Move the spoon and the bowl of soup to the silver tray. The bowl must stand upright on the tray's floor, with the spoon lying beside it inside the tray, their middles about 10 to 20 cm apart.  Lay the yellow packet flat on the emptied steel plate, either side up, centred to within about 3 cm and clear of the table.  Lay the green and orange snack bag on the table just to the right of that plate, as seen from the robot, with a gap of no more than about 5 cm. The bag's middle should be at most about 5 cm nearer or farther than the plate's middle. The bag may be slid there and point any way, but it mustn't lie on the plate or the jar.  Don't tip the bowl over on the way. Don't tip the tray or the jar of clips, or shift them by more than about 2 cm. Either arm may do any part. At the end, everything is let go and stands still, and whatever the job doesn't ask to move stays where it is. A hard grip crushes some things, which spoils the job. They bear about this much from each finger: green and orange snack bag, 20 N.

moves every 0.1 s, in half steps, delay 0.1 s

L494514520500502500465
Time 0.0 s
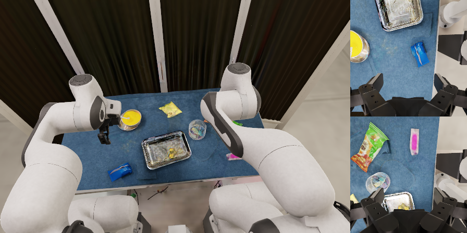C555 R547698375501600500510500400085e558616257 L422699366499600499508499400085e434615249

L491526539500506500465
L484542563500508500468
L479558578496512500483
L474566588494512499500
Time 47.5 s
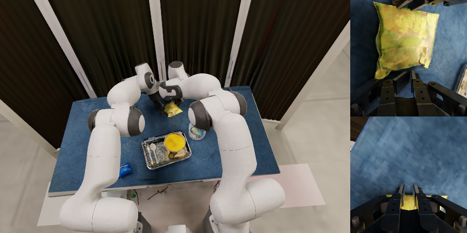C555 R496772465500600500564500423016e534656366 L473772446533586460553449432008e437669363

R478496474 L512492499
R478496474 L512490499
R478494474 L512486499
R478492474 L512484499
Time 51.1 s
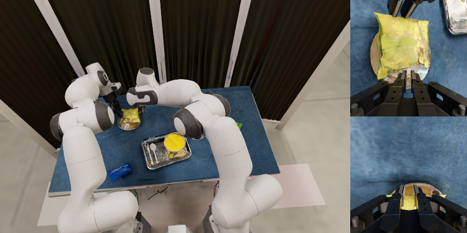C555 R438762441475597495525501403016e519653358 L409761434534583456507451413008e411657357

R465492463496506504500 L499478470
R471494467496504504500 L504482474
R476496472498504504500 L510486477
R478498474 L512490479
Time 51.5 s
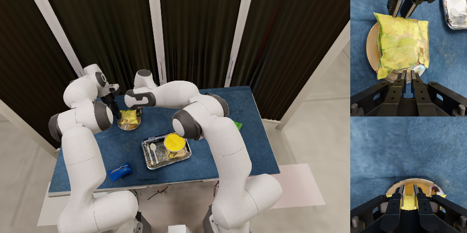C555 R435763439474597494524501403016e518654358 L406762432534583455507450413008e410657356

R480498474 L512496479
R480498472 L512496479
R480492472 L512492481
R480488474 L512488481
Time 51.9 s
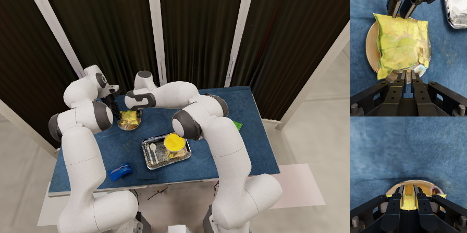C555 R435765439474596495524501403016e518655358 L406764432534583456507451413008e410657356

R480486474 L512484481
R480484476 L512484483
R480484476 L512484483
R480484476 L512484483
R480484476 L512484483
R480484476 L512484483
R480484476 L512484483
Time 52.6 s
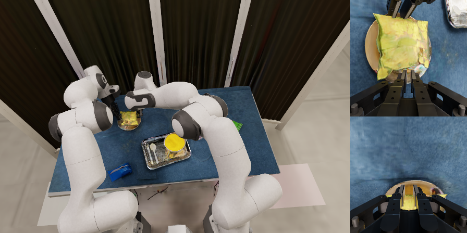C555 R435766438474596494523501403016e518655358 L406764432534583455507451413008e409658356

R484482478 L513482485
R486482481 L517482487
R487480483 L519480488
R489480483 L519480488
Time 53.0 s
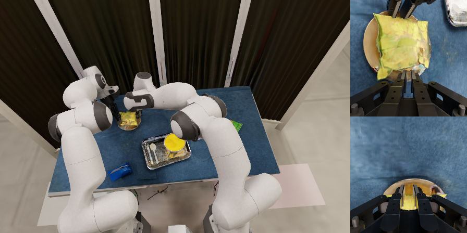C555 R434766438474596494523501403016e517655357 L405764431534583455507450413008e409657356

R489480483 L519480488
R489480483 L519480488
R489480483 L519482488
R489480483 L519482488
R489480483 L519482488
R489480483 L519482488
R489480483 L521482488
R489482483 L521482490
R491482483 L521482490
R491482485 L521482490
R491482485 L521482490
R491482485 L521482490
R491482485 L521482490
R491482485 L521482490
R491482485 L521482490
R491482485 L521482490
R491484485 L521486490
R491486485 L521490490
R495486486 L517490489
R499488486 L515492489
R507486489 L507490487
R513484491 L499490486
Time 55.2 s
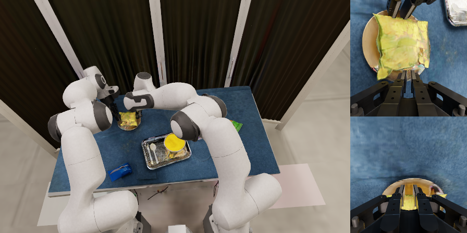C555 R434766437473596494522500403016e517655357 L405764431534582455506450414008e409657356

R523480494 L489486485
R532476497 L481482484
R540466500 L476470482
R548456502 L472458481
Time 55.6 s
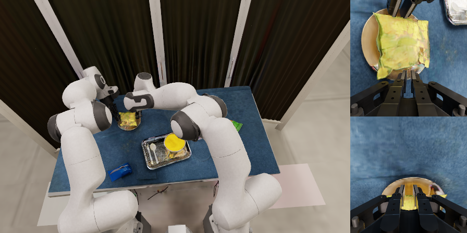C555 R434766437472596495522501402016e517654357 L404764430534582455506450413008e409657356

R560442499498492498500 L466442473502500502500
R569430494499488494500 L461430464507500507500
R590408484497480492500 L449406443515500513500
R606388477497474490500 L438390426522500520500
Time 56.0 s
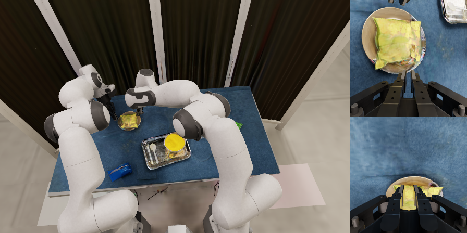C555 R438758439472596495525502403016e520648355 L400758430534585459507454411008e408650352

R621398470497472488500 L439388416522500522500
R630416465499474488500 L444394411522500522500
R632438459499474486500 L452408411520500520500
R606466461499480488500 L466440429513500513500
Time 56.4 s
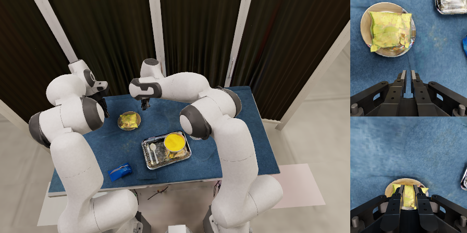C555 R448745438475597493534502406016e525639351 L393745425526591469510465407008e410635342

R606484457499480488500 L473458439509500511500
R612494458499480488500 L476472452505500508500
R622496457499478488500 L473476460505500508500
R607494465501482490500 L475480466505500508500
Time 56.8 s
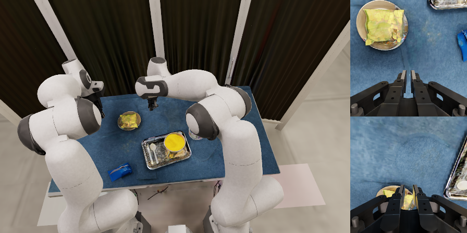C555 R459742434478597492542501409016e530632347 L390738419521594474512471405008e413626333

R611490466503482488500 L477484470503500506500
R614488464503480488500 L480486472
R622490461505478488500 L482490474
R603490467505482490500 L482492478
